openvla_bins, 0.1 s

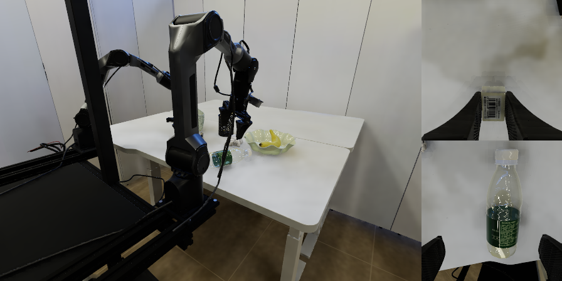R 76 -42 770, -14 86 48, 45 49 -75, 90. L -137 -24 1023, 0 93 36, 93 13 -36, 21. Camera 376, -1 -93 -36

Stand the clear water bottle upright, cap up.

128 128 128 128 128 128 232 128 116 123 128 128 128 0
